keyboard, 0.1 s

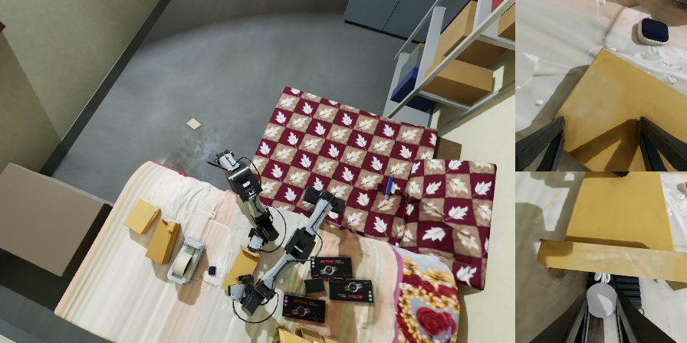R -13 1291 -21, -25 67 -70, -94 -2 33, 27. L -93 1281 -206, -60 80 -1, -9 -5 99, 71. Camera 1331, 0 96 29, 100 0 0

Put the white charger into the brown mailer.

R> a3 s7 x7
